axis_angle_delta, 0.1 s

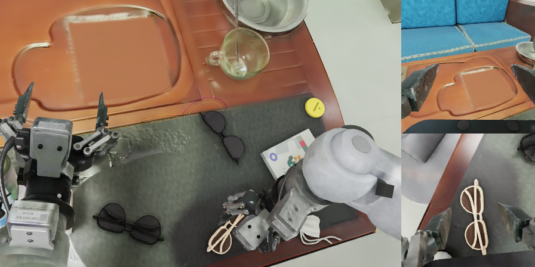R 231 -89 69, -17 17 -97, 72 69 0, 63. L 418 204 274, 95 -15 -26, -15 -99 2, 88. Camera 154 207 857, 31 -29 -91, -10 -96 27

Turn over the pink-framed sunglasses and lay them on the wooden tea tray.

right position: 0.0 -0.1 -1.0; rotation: 0.00 -0.53 -0.85 0.2; gripper: 6.1
